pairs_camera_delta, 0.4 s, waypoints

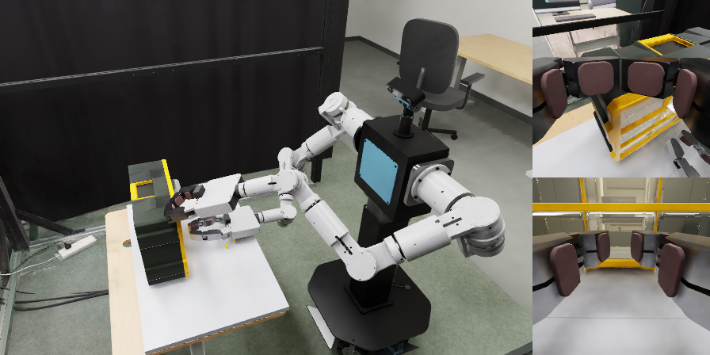R -313 224 1640, -94 15 -30, -34 -51 79, 39. L -343 102 1336, -91 21 36, 19 -54 82, 1. Base. Camera 1174, 0 -83 -56

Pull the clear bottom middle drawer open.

R: position x=-12 y=-1 z=-3 rotation rx=-0.1 ry=+0.1 rz=-0.1 grip=-4 | L: position x=+0 y=+4 z=+1 rotation rx=-0.3 ry=-0.2 rz=-0.8 grip=-1 | base forward=+0 left=+0 turn_left=+0.0
